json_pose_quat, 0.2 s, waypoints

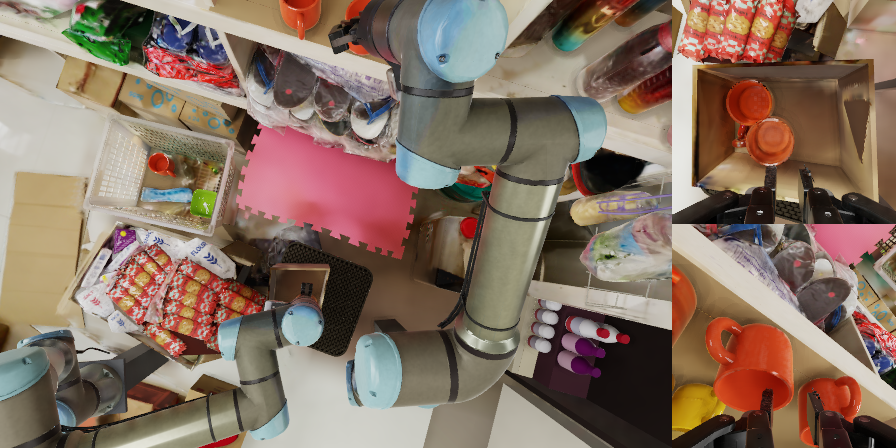R 722 -308 631, 55 21 -81, -36 93 0, 29. L 222 -175 204, -3 3 -100, 98 -19 -4, 19. Camera 373 -228 1202, 6 -5 -100, -8 -100 4
{"right": {"position": [0.722, -0.308, 0.631], "rotation": [0.306, -0.174, 0.934, 0.057], "gripper": 0.029}, "left": {"position": [0.222, -0.175, 0.204], "rotation": [0.024, -0.771, -0.636, 0.003], "gripper": 0.019}}

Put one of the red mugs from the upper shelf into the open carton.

{"right": {"position": [0.737, -0.303, 0.608], "rotation": [0.304, -0.173, 0.935, 0.058]}, "left": {"position": [0.222, -0.174, 0.204]}}
